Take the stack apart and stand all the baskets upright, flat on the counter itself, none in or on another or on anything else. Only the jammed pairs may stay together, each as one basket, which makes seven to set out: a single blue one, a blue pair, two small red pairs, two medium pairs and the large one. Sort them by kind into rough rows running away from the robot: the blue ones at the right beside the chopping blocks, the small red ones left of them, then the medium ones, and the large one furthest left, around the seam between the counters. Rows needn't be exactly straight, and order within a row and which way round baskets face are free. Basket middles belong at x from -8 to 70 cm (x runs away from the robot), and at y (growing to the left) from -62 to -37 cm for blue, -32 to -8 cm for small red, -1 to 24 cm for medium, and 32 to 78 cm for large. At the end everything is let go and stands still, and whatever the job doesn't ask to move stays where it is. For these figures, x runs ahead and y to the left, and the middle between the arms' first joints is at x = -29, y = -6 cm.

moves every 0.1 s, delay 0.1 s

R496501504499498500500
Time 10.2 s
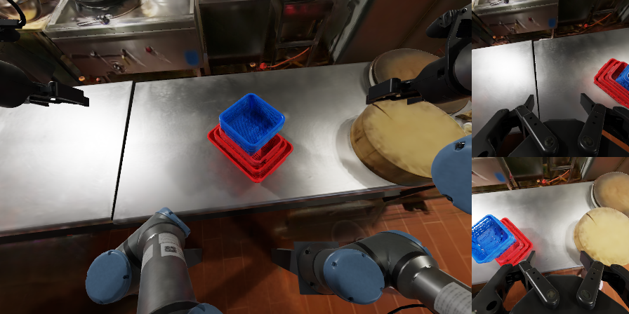C564 R592589329503588547600498497087 L403587327496588548600503501088

R484505514496493498500
R467510528491486497500
R448518541487480495500
R434526549484475495500
R422536552482471494500
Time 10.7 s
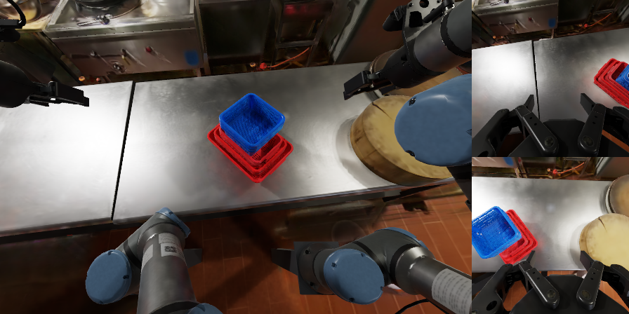C564 R582593337500592538599495512087 L403587327496588548600503501088

R415543549481469494500
R413550544482470495500
R417552535483472496500
R427550527485476497500
R441541518488481498500
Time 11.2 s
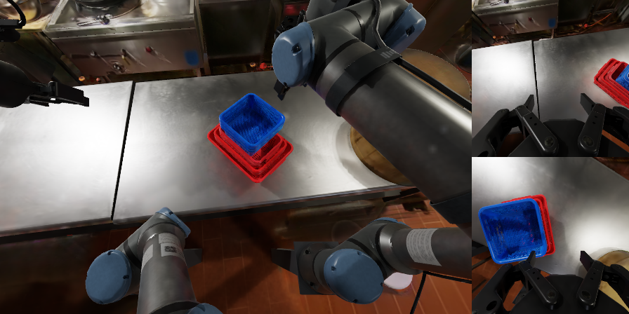C564 R542615359497600507581498559087 L403587327496588548600503501088

R463527510493488499500
R483512504497495499500
R496503501
hold
hold
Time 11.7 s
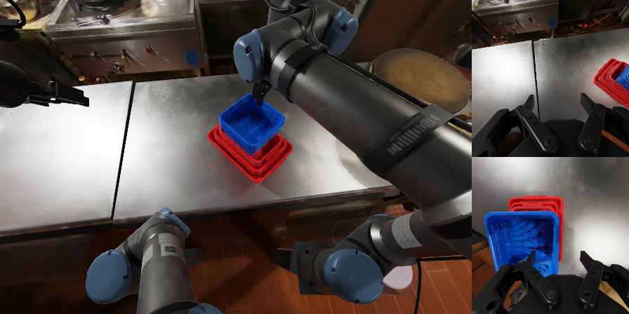C564 R529624363498600498572502570087 L403587327496588548600503501088

hold
R500506500500500500460
R500512499500500500460
R500513499500500500460
R500513500500500500460
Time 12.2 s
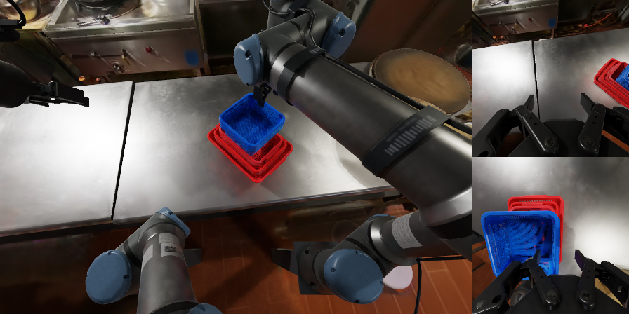C564 R529626363499600498572502570063 L403587327496588548600503501088

R500514500500500500471
R500513500500500500479
R500508500500500500491
R500504500
R500503500500500500474
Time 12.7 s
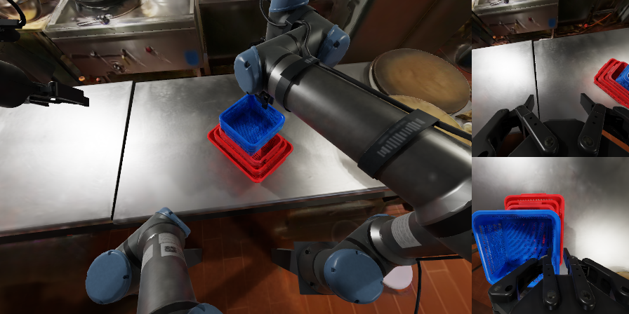C564 R529631363498600498572502570026 L403587327496588548600503501088

R500502500500500500474
R500500500500500500475
R500500500500500500489
R500500500500500500489
R500500500500500500489
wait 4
R500494500
R500488500
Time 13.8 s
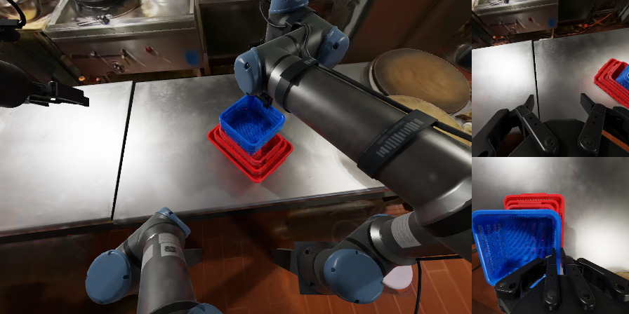C564 R529631363498600498572502570011 L403587327496588548600503501088

R500468500
R500451500
R502440501
R505442502
R520451509
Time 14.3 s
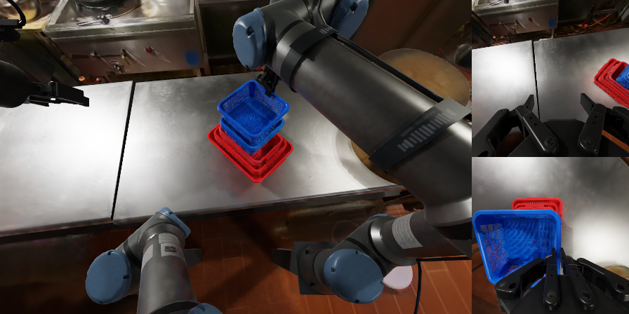C564 R530614363499600498572502570011 L403587327496588548600503501088

R534458515
R544465520
R544465520
R528478513
R512491505
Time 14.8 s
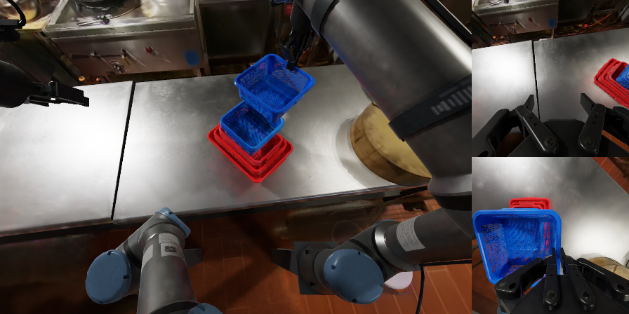C564 R545596370498600498572502570011 L403587327496588548600503501088

hold
hold
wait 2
R507508510500502501490
R527534536500509501490
R560572568499519501490
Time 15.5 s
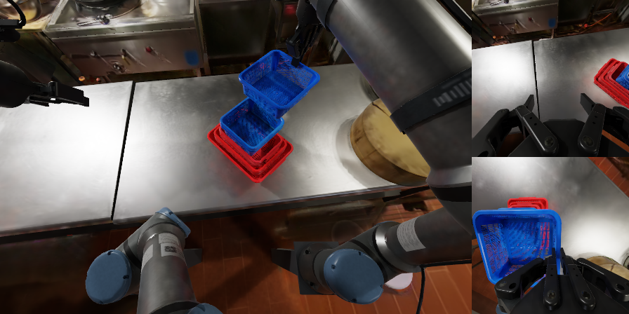C564 R548597373498600499573503568011 L403587327496588548600503501088

R597610587498527501490
R574581558499519501490
R592593550499521501490
R613608541499524501490
R602596534498522501490
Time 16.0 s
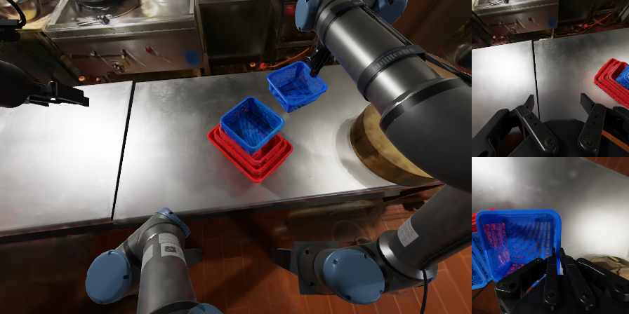C564 R583636401496600499591504541010 L403587327496588548600503501088

R594588514499519501490
R586580504500517501490
R577570502500514500490
R540538498499507500490
R513513498
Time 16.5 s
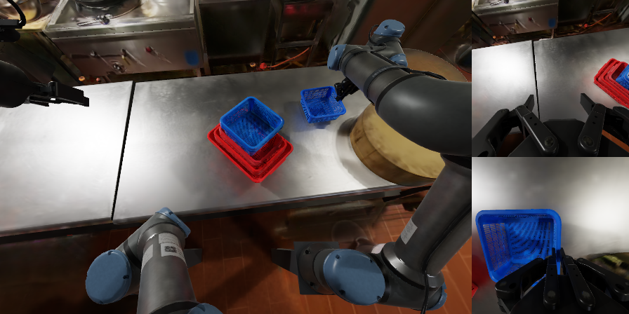C564 R624673408494600499599506514010 L403587327496588548600503501088

R511510499
hold
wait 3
R501506499500500502490
R500512499500501504490
R500512499500501504490
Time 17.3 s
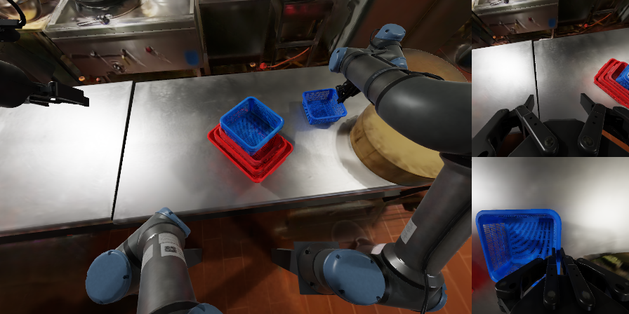C564 R626677408493600498599507513010 L403587327496588548600503501088

R500509499
R501504499500500500516
R501503499500500500516
R500502499499500500516
R500501500499500500507
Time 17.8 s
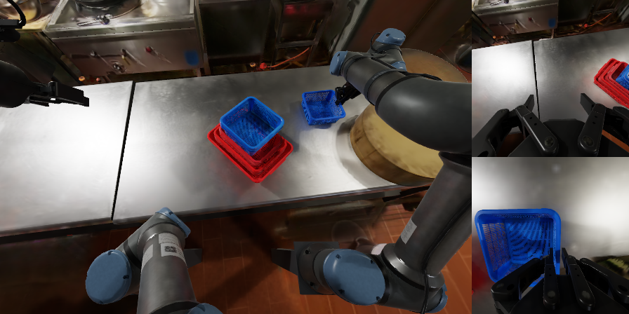C564 R626680407491600498599509512023 L403587327496588548600503501088

hold
hold
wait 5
R500476500
R500451500
R500431500
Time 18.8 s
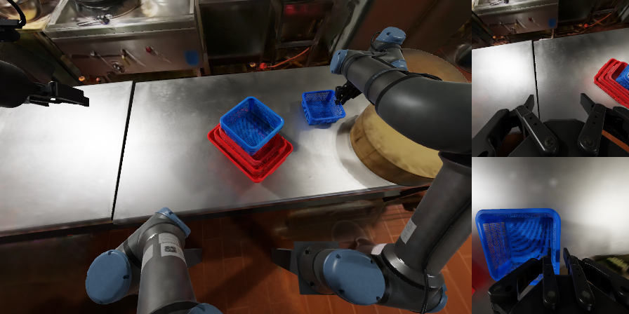C564 R627676407491600497599509512026 L403587327496588548600503501088

R500430500
R500431500
R500430501
R500455501
R500479500
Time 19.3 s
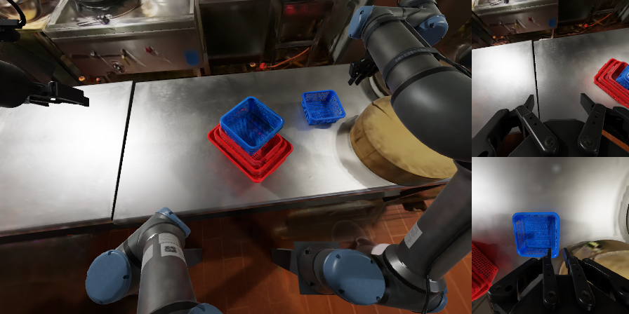C564 R627646407491600497599509512026 L403587327496588548600503501088

hold
hold
hold
hold
hold
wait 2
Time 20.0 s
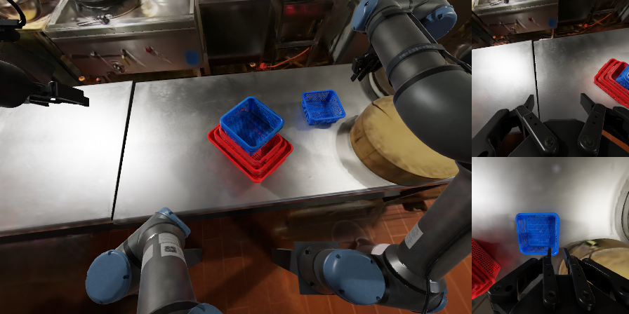C564 R627643407491600498599509512026 L403587327496588548600503501088

hold
R486498500500497500500
R449491496501492500500
R399482487501484500500
R358474471501478499500
R399482476500484499500
R394483462500482499500
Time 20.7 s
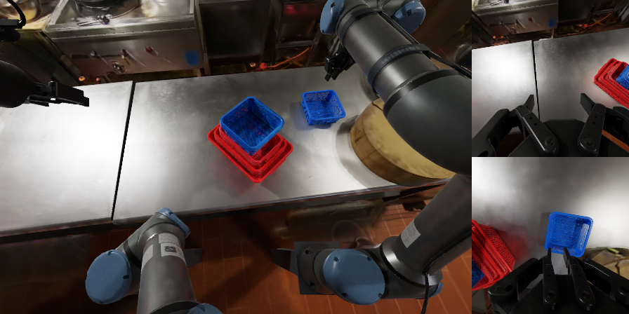C564 R591637401492600497595509531026 L403587327496588548600503501088

R384484445500478500500
R397486449500480500500
R413489444501482500500
R422493438501482499500
R411492423501478499500
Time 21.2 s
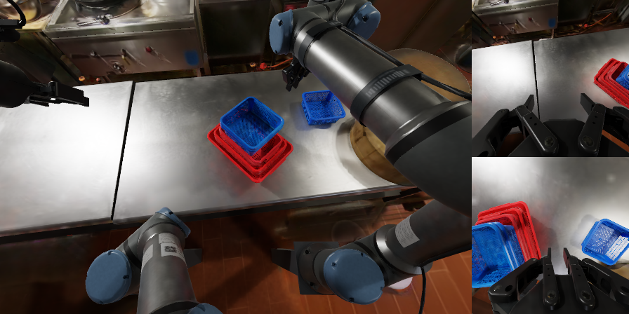C564 R548631380494600495582508557026 L403587327496588548600503501088

R449496449501486499500
R478499477500494500500
R495500495
hold
hold
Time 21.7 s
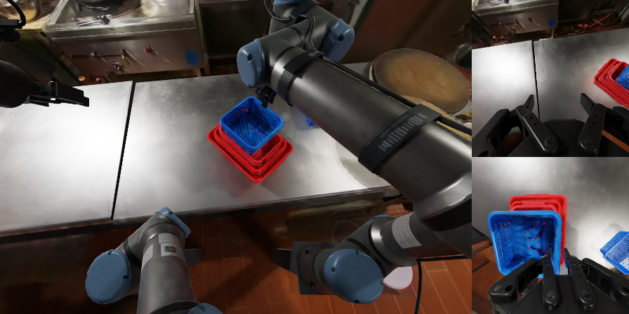C564 R529629362495600495571507570026 L403587327496588548600503501088

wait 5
R501503500
R501505501
R501511500
R500515500
R500518499
R500512500
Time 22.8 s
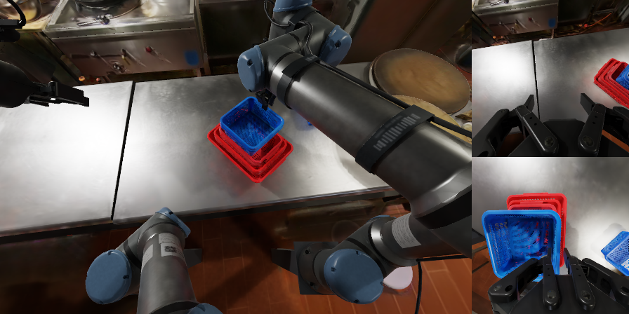C564 R529633363495600495571507570026 L403587327496588548600503501088

R500507500
R500503500
R500503500500501500474
R500502500500501500474
R500501500500500500475
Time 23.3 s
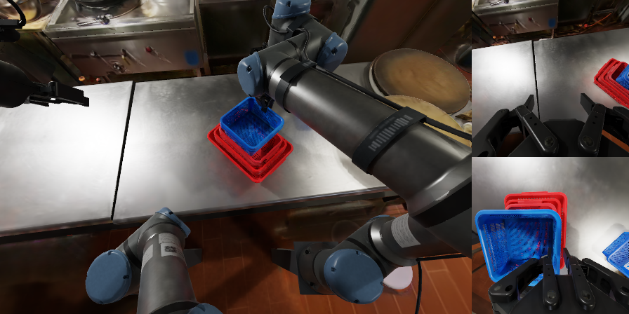C564 R529636363495600495572507569018 L403587327496588548600503501088

R500501500500500500490
R500501500500500500490
R500501500500500500490
hold
hold
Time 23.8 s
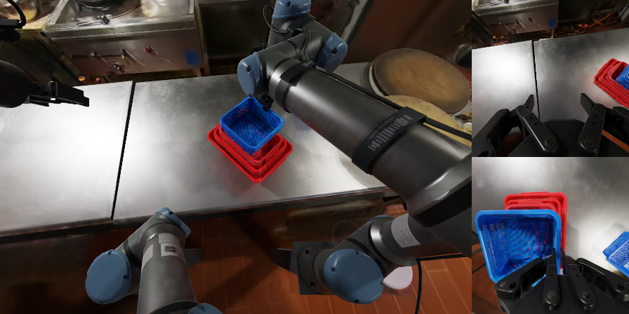C564 R529636363495600495572507569010 L403587327496588548600503501088

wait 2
R500494500
R500488499
R508473497
R516463494
R529459491
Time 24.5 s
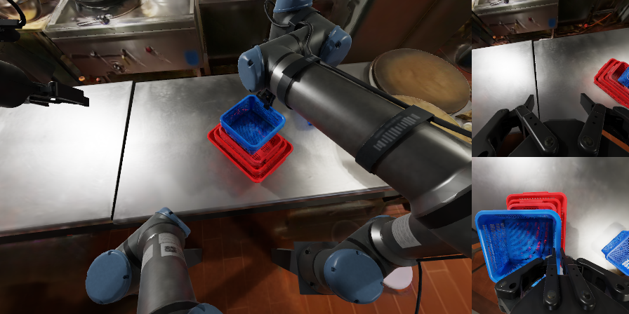C564 R530633362495600494572507569010 L403587327496588548600503501088

R536463488
R542465486
R541465486
R541465486
R541466486
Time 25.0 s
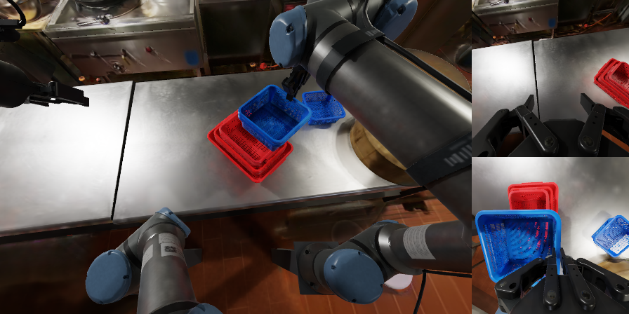C564 R547615357495600494572507569010 L403587327496588548600503501088

R527477491
R511489496
R500498500
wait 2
R509507502500503500490
R535528505500510500490
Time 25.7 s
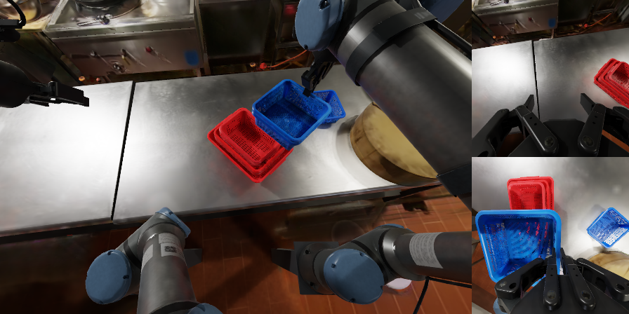C564 R556608354495600495572507569010 L403587327496588548600503501088

R571558504500521500490
R603584495500530500490
R620597476499535501490
R581564478499523501490
R576563465499522501490
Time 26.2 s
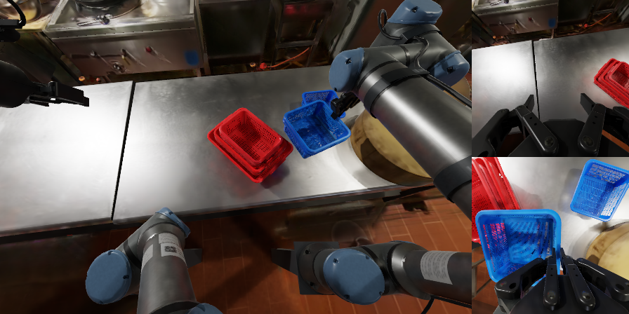C564 R593638351493600496592508538010 L403587327496588548600503501088

R572562455500523500490
R584574438499528500490
R550545456500519500490
R522520479500508500490
R505505495
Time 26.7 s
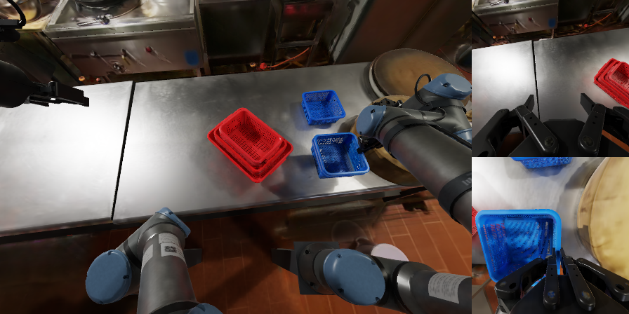C564 R621662332492600498599508508010 L403587327496588548600503501088

hold
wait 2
R500505500
R500512500
R500517500
R500517500
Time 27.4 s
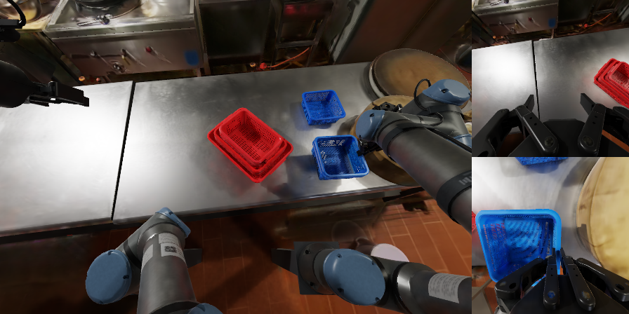C564 R623666331492600498599508506010 L403587327496588548600503501088

R500516500
R500517499
R500514499
R500509499
R500505500
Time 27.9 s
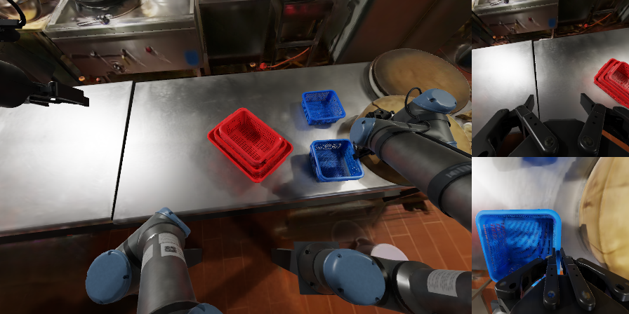C564 R623673331492600498599508506010 L403587327496588548600503501088

R500503500500500500516
R500502500500500500516
R500501500500500500516
R500501500500500500507
hold
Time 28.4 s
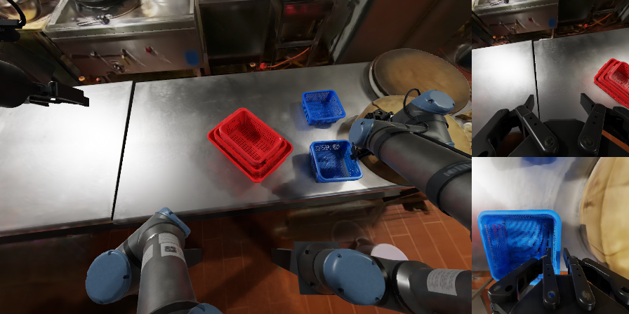C564 R623674331492600499599508506026 L403587327496588548600503501088

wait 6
R500475500
R500451500
R482441507
R463452512
R466474511
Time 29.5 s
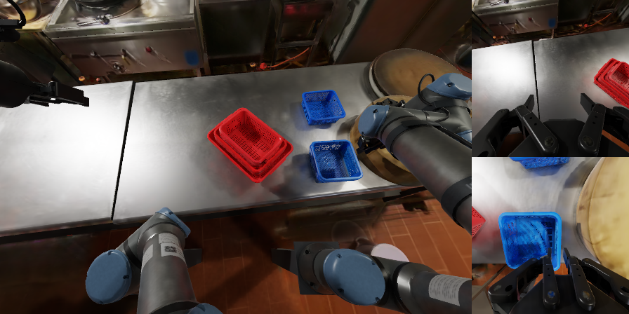C564 R619659332492600498599508506026 L403587327496588548600503501088

R485488505
hold
hold
R493498506500498500500
R472496522500492501500
R441493543500483501500
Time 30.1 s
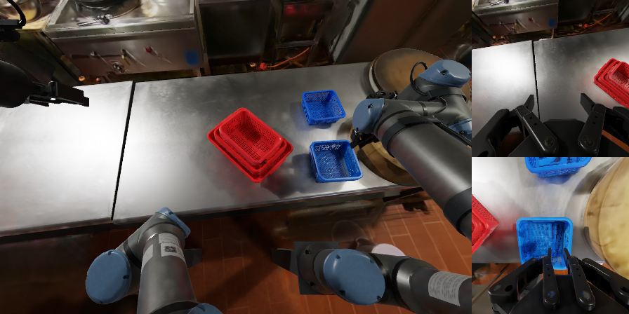C564 R613655334492600498599508507026 L403587327496588548600503501088

R408491557500475501500
R382490559500470501500
R363491551500468501500
R357493537500468501500
R364495520500470501500
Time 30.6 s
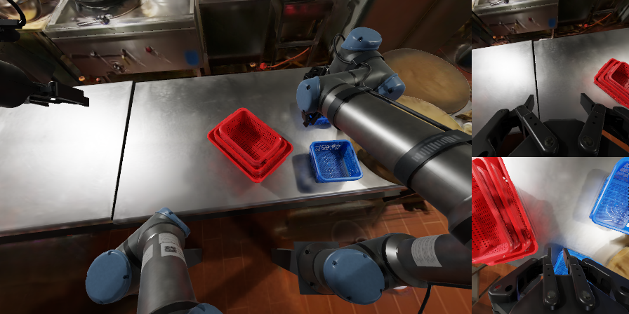C564 R565650358491599495588510547026 L403587327496588548600503501088

R387497507500476500500
R426498500500485500500
R466499499500493500500
R492500500
hold
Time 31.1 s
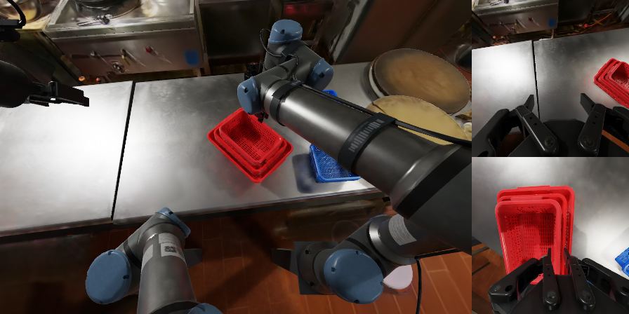C564 R527649361493599493571510569026 L403587327496588548600503501088

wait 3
R501506499
R502511498
R502511498
R501511499
R501513500
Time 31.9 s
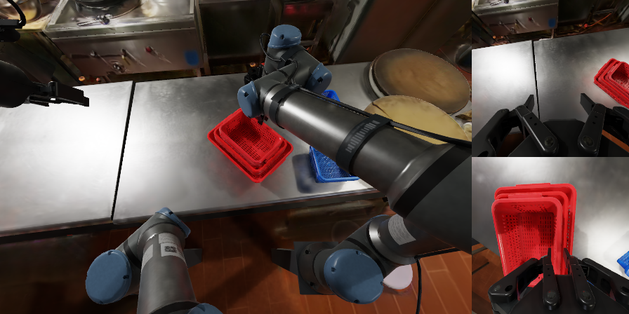C564 R527652361492599493571511570026 L403587327496588548600503501088

R501517500
R501512500
R501507500
R501503500
R501503500500501500474
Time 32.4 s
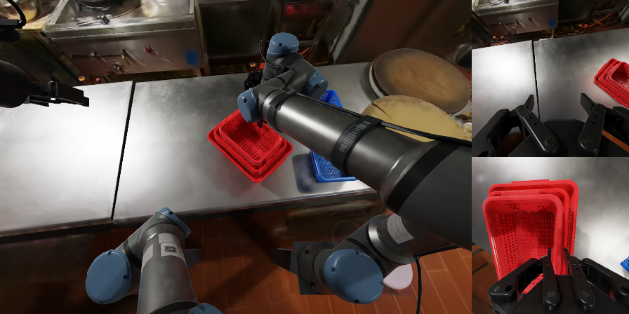C564 R527657361492599493571511570026 L403587327496588548600503501088

R501502500500501500474
R501501500500500500475
R501500500500500500489
R501500500500500500489
R501500500500500500489
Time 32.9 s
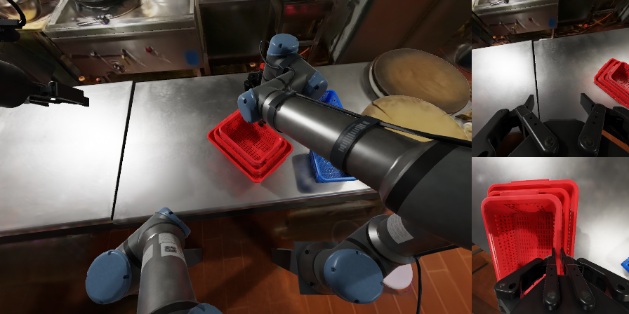C564 R527657361492599493571511570012 L403587327496588548600503501088

hold
hold
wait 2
R501495500
R501489499
R500471500
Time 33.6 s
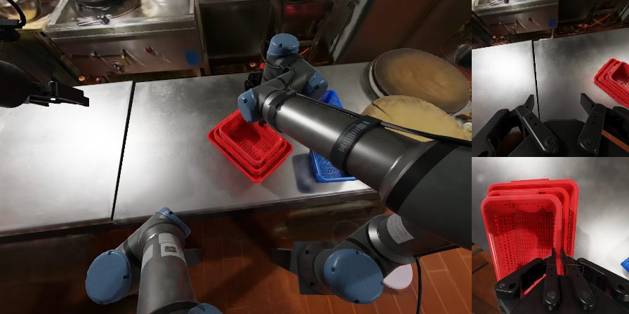C564 R528657361492599493571511570012 L403587327496588548600503501088

R500457500
R499450505
R500453508
R500460522
R500466532
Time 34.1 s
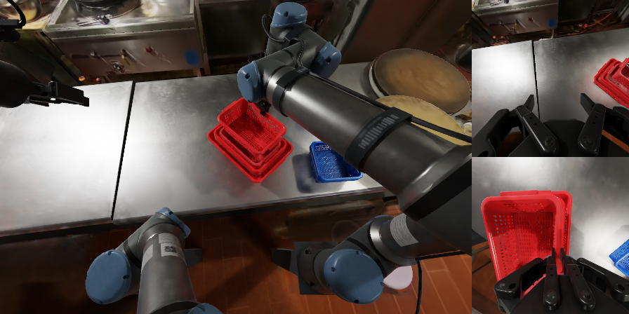C564 R528641362492599492571511570012 L403587327496588548600503501088

R500481525
R500493511
hold
hold
hold
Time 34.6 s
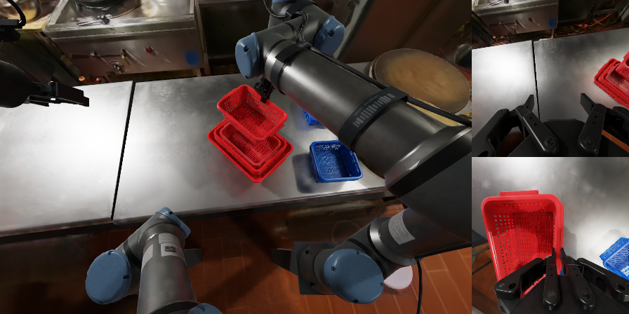C564 R528632370492599493571511570012 L403587327496588548600503501088

R499499506500502500490
R496499521500507500490
R493501543500514499490
R491505564500521499490
R493511579500526499490
R496517588500529500490
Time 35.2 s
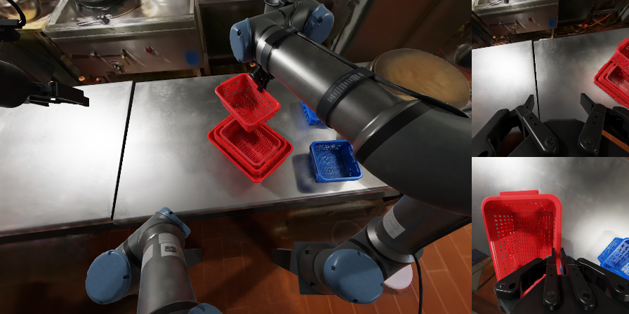C564 R525632383492600494580510559012 L403587327496588548600503501088

R500524590500531500490
R504530587500531500490
R508533577500529500490
R511533565500525500490
R511528549500519501490
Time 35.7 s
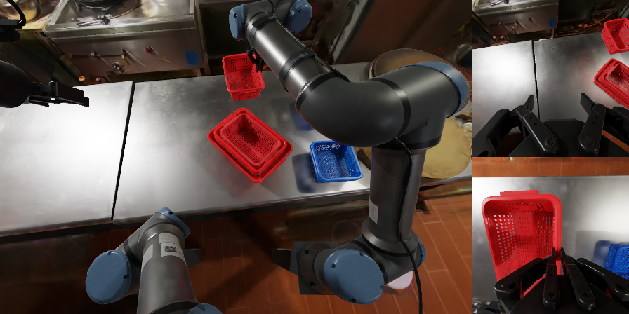C564 R525643422490600499598510516012 L403587327496588548600503501088

R508519530500512501490
R504509512500505500490
R500502503
hold
hold
